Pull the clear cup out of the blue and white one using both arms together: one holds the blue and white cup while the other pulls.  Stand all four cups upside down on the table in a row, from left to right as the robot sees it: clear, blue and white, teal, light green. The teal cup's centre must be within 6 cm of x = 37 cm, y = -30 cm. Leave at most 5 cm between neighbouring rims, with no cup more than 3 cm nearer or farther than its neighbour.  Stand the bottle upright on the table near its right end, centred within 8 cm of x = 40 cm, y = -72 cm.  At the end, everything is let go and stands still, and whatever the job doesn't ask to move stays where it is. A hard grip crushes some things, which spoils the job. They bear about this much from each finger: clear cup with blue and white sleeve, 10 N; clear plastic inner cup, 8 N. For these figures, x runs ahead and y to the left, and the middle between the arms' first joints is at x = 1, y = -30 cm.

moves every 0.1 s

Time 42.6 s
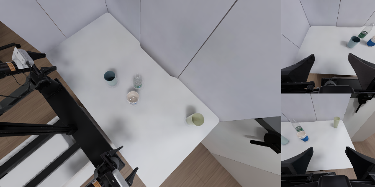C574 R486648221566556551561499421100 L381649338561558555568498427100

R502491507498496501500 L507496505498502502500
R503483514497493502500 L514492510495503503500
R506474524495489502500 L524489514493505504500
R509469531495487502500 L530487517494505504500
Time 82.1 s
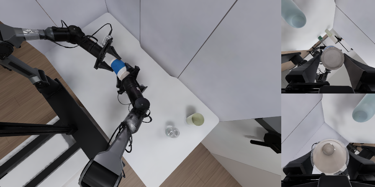C574 R478641321462533587443565450072 L471640327580533450557434549066

L501503501500500500495
L501503500500500500495
L501503500500500500495
L500503500500501500495
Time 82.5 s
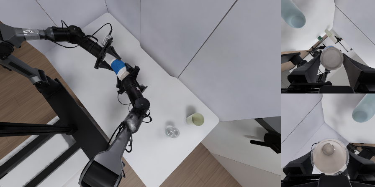C574 R478642321462533586443565450072 L472640328581532451557434550061

L500503500500501500495
L500503500500501500495
L500503500500501500508
L500503499
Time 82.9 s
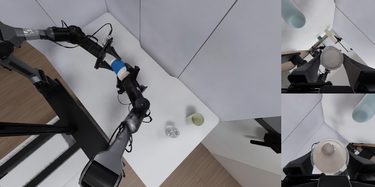C574 R478642321462533586443565450072 L472640328581532450557434550061

R499499500500499501525 L500503499
R499499500500499501525 L500502499
R499499499500499501514
hold
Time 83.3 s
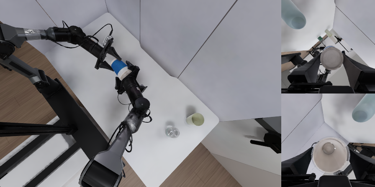C574 R478642321462533586443565450096 L472641328580532450557434549061

hold
hold
hold
R505499495
R509499490
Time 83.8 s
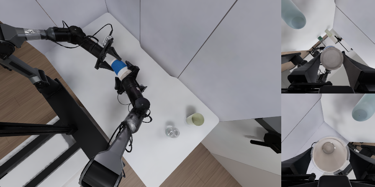C574 R478641321461532586443565450096 L472640328580532450557434549061

R508499491
R509500489
R507499487
R507498486
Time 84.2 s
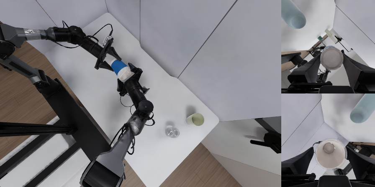C574 R480642318461532586442564450096 L472640327580532450557434549061

R506497488
R505497489
R505498490
R505498489
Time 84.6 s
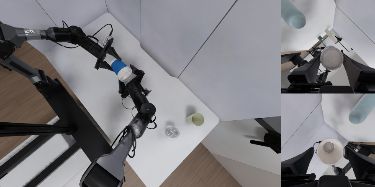C574 R482641316461532586442564450096 L472640327580532450557434549061

R505498489
R503498492
R501498494
R500498496
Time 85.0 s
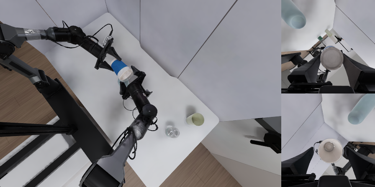C574 R483641315461532586442564450096 L472640327580532450557434549061

R500498496
R500498496
R500498496
R500498496
R500499497
R500500498
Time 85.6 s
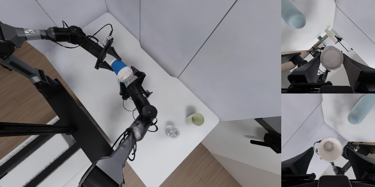C574 R483641314461532586442564450096 L472640327580532450557434549061

hold
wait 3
R500502500
R499504499
R500504499500500500495
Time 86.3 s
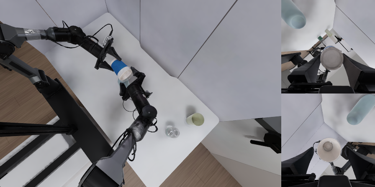C574 R483642313461533586443565449095 L472640327580532450557434549061

R500502500500501500495
R501500501500501500495
R501499501500501500495
R501499502501501500495
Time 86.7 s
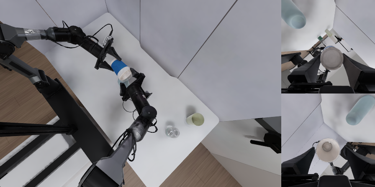C574 R483642313461533586443565449088 L472640327580532450557434549061

R501499502501501500495
R501499502500501500495
R501499502500501501495
R501499502500501501495
